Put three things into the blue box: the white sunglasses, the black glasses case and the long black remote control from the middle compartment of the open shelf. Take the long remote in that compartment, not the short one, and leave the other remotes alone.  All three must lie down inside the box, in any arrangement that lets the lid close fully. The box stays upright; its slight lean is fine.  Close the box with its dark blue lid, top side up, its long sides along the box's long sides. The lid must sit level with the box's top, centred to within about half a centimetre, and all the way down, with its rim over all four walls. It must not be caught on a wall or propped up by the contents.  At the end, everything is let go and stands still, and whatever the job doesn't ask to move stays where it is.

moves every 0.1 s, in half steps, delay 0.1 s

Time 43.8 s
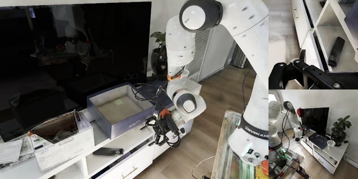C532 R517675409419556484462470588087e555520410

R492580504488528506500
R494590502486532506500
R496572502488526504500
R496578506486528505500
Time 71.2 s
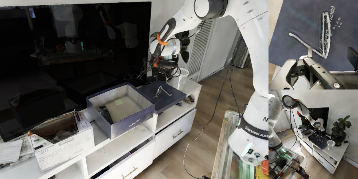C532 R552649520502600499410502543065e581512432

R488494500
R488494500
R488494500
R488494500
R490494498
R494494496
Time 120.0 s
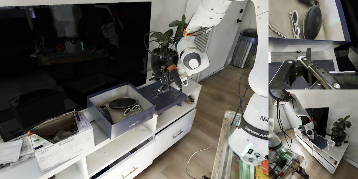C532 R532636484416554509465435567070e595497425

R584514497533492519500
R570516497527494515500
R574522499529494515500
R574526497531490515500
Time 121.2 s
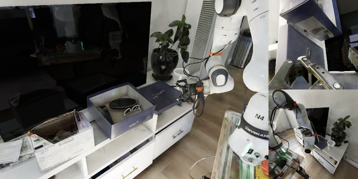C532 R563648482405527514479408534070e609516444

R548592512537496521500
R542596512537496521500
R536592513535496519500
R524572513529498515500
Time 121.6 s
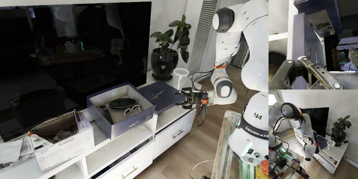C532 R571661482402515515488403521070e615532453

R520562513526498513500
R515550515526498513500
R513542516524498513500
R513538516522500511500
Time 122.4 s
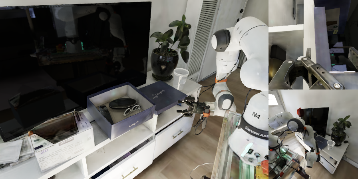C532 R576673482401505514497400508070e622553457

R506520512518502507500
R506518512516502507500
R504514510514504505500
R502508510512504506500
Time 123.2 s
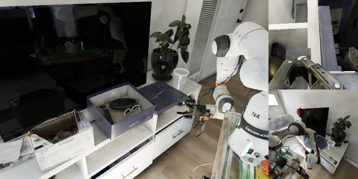C532 R577676482401501514499400505070e624558457

R500498508510504504500
R500500508510504502500
R500500508510504502500
R500500510510504502500
R500500510510504502500
R500500510510504502500
R500500508510504502500
R500500508510504502500
R502500508508504502500
R502502506508502502500
R500502506506502502500
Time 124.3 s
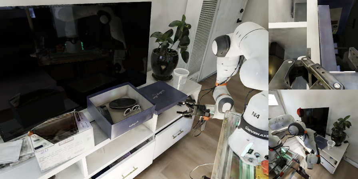C532 R577676483401501514499400503070e624558457

R500502506506502502500
R500500506506502502500
R500500504506504502500
R500500504506504502500
R500500504506504502500
R500500504506504502500
R500500506506502502500
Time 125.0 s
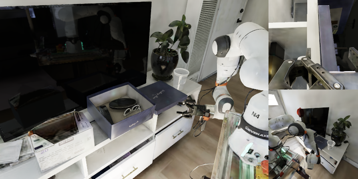C532 R577676483401501515500400502070e624559457

R500500506
R502500504
hold
hold
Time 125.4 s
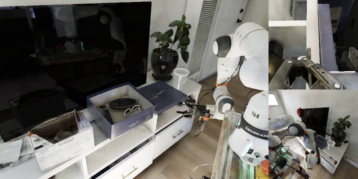C532 R577676483401500515500400501070e625559457

hold
R485500519
R469500535
R456500550
R448504560
R462510549496504496500
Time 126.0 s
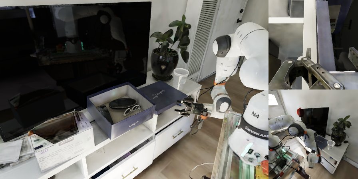C532 R572674488401497514503400498070e624559457

R475512535496504494500
R489516520494506494500
R497516514494506494500
R498516512494506494500
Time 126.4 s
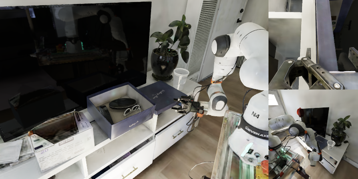C532 R569674490401497513503400498070e623559457

R498514512494506494500
R499514514494506494500
R497512514494506494500
R497512514494506494500
R497512514494506494500
R497512514494506494500
R497512514494506494500
R496510508496504496500
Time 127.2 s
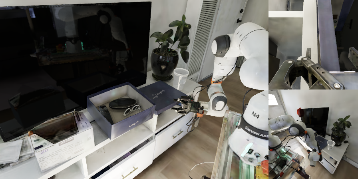C532 R570675492401499515501400499070e623560457

R496506504
hold
hold
R502502498500500498460
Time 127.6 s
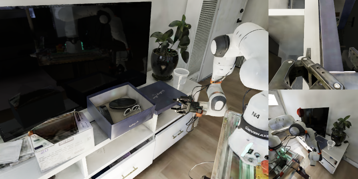C532 R569676492401499516501400500070e622560457

R502502498500500498460
R502500498500500500460
R502500498500500500460
R502500498500500500460
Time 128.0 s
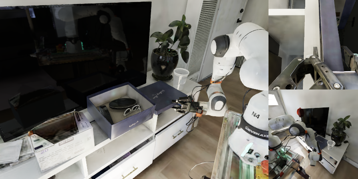C532 R569676492401500516500400500038e622560457

R502500498500500500462
R502500498500500500471
R502498498500500500472
R502498498500500500472
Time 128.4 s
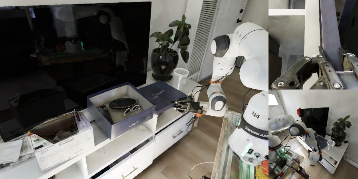C532 R569676492401500516500400500028e622559457

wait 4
R508496488
R513492476
R519474465
R520454457
R518426453
R516400453
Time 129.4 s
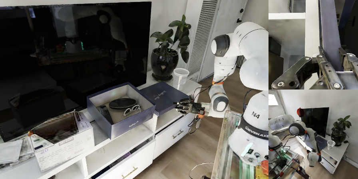C532 R572675488402501518500400502028e623556457

R507368464
R501344470506494502490
R495328476506494502490
R491320478506494500490
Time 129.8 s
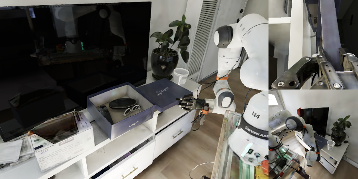C532 R574660486402500518500400502028e622543455

R491360478504494500490
R493360476502494500490
R493358476
R495390476
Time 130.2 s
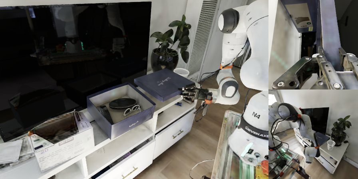C532 R573642485402500518500400501028e621527451

R497420480
R497452482
R497474482500494498490
R497484484500494498490
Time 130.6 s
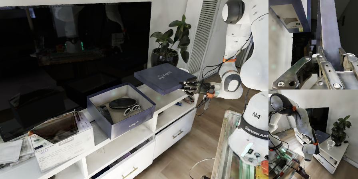C532 R573634485402499519501400501028e621519448

R497484486502494498490
R498484488502494498490
R498484490502494498490
R498482492502492498490
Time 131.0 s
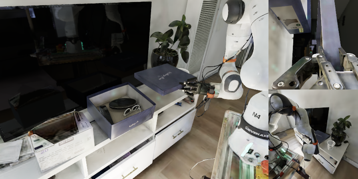C532 R573634484402500519501400501028e621518447

R498482492502492500490
R500482492502492500490
R500482492502492500490
R500482492502492500490
R500482492502492500490
R500482492502492500490
R500484496504494500490
R502486500
R502492502
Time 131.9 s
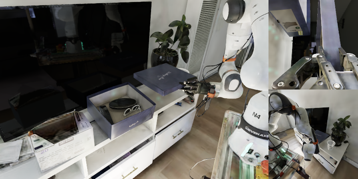C532 R573632483401499516501400500028e621518447

R502496502
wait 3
R481490483500500498490
R461480463
R438472446500500496490
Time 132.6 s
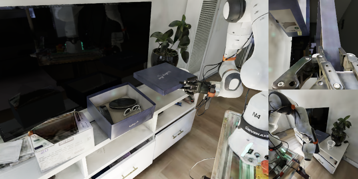C532 R572632482401500515501400501028e620516446

R444474452
R436478450504502494490
R430484454504504496490
R422488451504506496490
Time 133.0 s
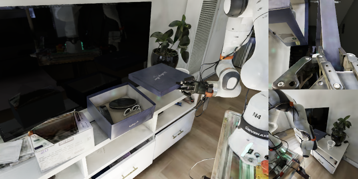C532 R563628474401501512499400502028e617511443

R439492462504506496490
R435498462504506496490
R433500464504508496490
R422502459504508496490
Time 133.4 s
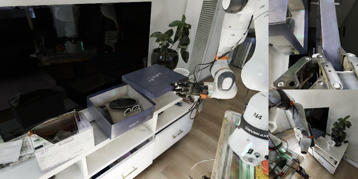C532 R553628467401501512499400502028e613508441

R437502466504506496490
R435502464504506496490
R433502464504506496490
R424502459506506498490
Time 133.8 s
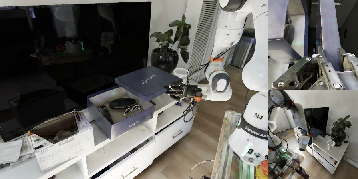C532 R543628461401502512498400502028e608507439

R439502466506506498490
R437504464504506496490
R433506464504506496490
R424504459504506496490
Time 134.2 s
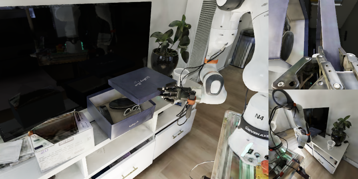C532 R533629454401502513498400502028e604507438

R439504466504504496490
R437504464504504496490
R433506464504506496490
R424506459504506496490
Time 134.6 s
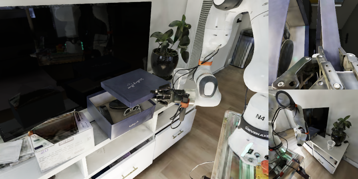C532 R523629448401502512498400502028e599507437

R441506466504504496490
R441510464504504496490
R445514470504506496490
R447516472504506496490
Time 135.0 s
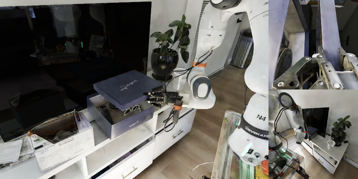C532 R514629442401503512497400502028e594507435

R453518476504506498490
R459522479504504498490
R465526485504506498490
R470528491504506498490
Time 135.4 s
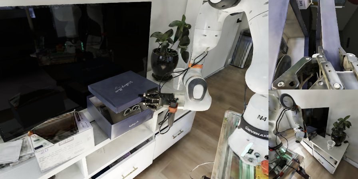C532 R508629438401503512497400501028e591507434

R470528493502506498490
R470526495502506498490
R470526495502506498490
R470526495504504498490
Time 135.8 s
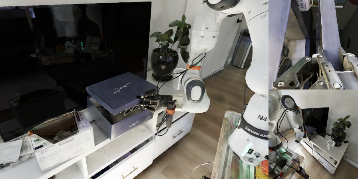C532 R506630437401503512497400501028e590509434

R472526495504504498490
R476524499504504498490
R480522501502506498490
R484520503502506498490
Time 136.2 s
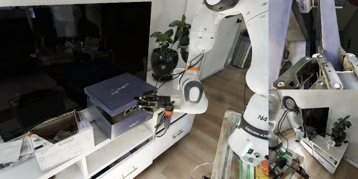C532 R504631435401503512497400501028e588510435

R486520503502506498490
R488520504504506498490
R488518504504506498490
R488518504504504498490
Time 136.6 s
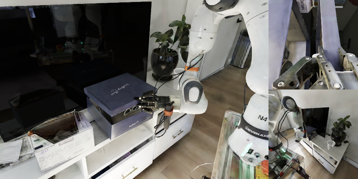C532 R504631435401503512497400501028e588510435

R488518502
R488518502
R488518502
R488518502
R488518502
R488516502
R492514500
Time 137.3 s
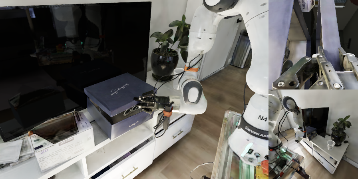C532 R503632436401504513496400500028e588511435

R494508500
R498504502
hold
hold
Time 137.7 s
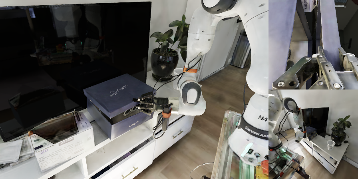C532 R502633436401504513496400500028e587512436

hold
R500510502
R502522502
R502532502
R502538504
R506534504
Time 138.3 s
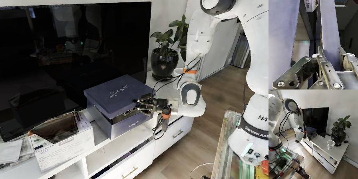C532 R502636436401505514495400500028e586514437

R512528504
R516518501
R520508499
R516500497
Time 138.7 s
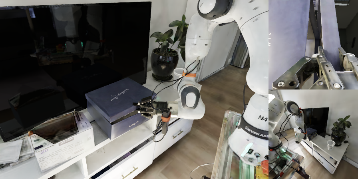C532 R503641436401506515494400500028e585518439

R512494498500498506490
R510490496500496506490
R508490496500496506490
R508496496500496508490
R510504496498496510490
R508510494496496512490
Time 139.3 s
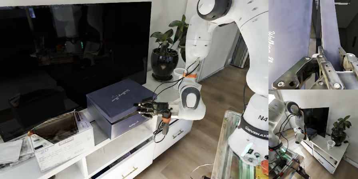C532 R504642437401506516494400500028e585519440

R508514494496496512490
R506514492496496512490
R504512492498496510490
R504506494498496510490
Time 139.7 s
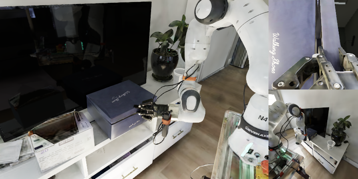C532 R504644436401503516497400502028e585523441

R506502494500496508490
R508500494500496506490
R508500494
R512500492500496504514
